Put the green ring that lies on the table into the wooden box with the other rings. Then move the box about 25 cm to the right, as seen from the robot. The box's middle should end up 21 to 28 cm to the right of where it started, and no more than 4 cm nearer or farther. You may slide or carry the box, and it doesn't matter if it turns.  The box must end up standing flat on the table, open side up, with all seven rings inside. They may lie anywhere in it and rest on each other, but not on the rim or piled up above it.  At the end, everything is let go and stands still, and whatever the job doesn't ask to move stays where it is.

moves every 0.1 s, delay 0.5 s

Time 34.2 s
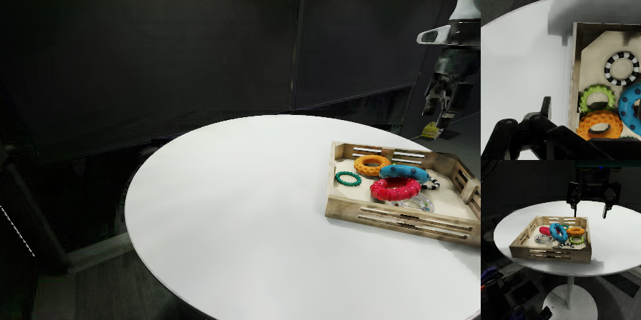C529 R617556387497600499466498406088e651440283

R499500503
R499499503
R499499503
R499499503
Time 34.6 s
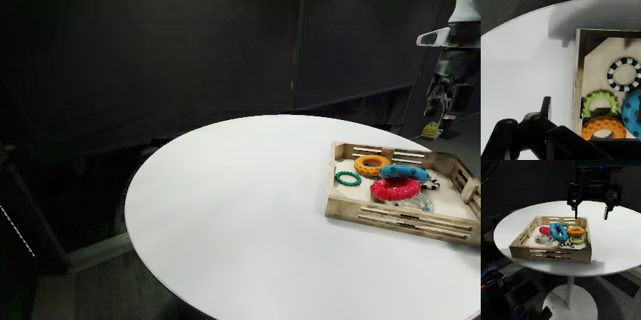C529 R618557387500600499466499406088e651440283

R499499502
hold
hold
hold
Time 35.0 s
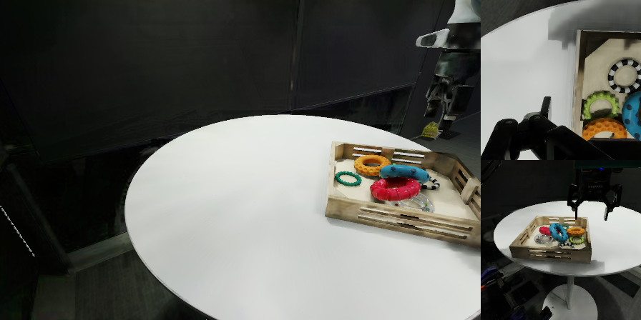C529 R618557387500600499466499406088e650440284

hold
hold
hold
hold
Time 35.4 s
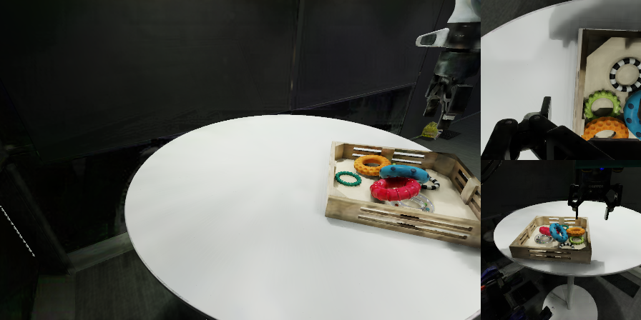C529 R618557388500600500466500406088e650440284

hold
hold
hold
hold
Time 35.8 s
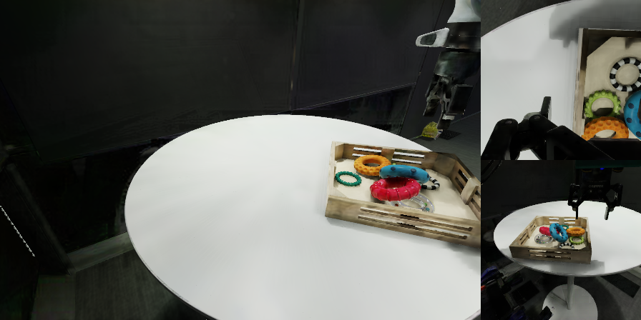C529 R618557388500600500466500406088e650440284

hold
hold
hold
hold
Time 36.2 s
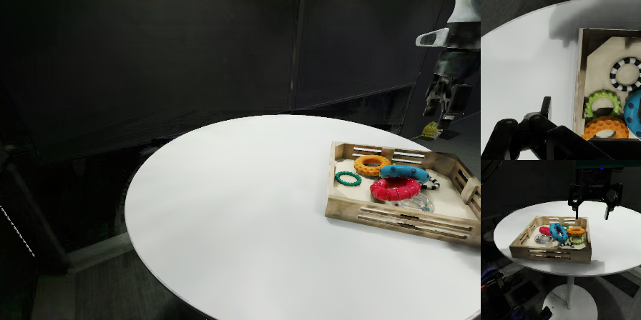C529 R618557388500600500466500406088e650440284

done
